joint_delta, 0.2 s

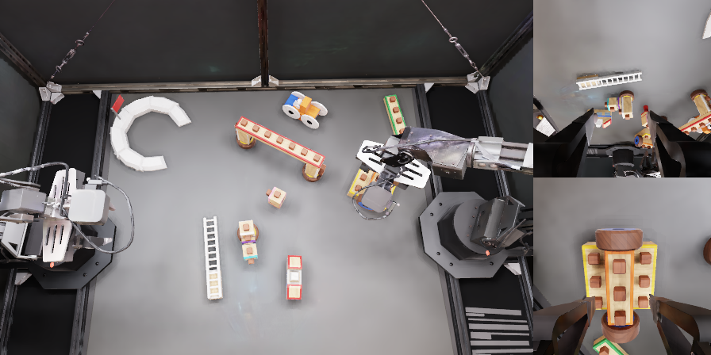R joints -26 -14 44 -1 60 -87, 127 -265 87, 0 1 -100, 49 87 1, 55. L joints -4 -51 39 2 77 -5, -1 290 242, 0 -44 -90, 100 -1 1, 51. Camera -146 0 925, 31 0 -95, -3 -100 -1

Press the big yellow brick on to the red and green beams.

R503500507501496501501 L502517504503499503501
